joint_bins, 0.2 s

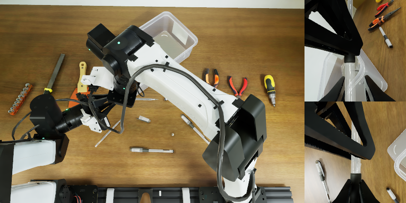R joints 47 118 112 -78 -7 -30, 268 75 169, -3 16 -99, 98 -20 -6, 10. L joints 0 85 9 59 57 63, 275 110 142, 52 -84 -15, -62 -26 -74, 20. Camera 39 -1 747, 36 -1 -93, 1 -100 1

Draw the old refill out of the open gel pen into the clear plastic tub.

133 133 138 118 137 141 0 128 128 127 128 129 128 52
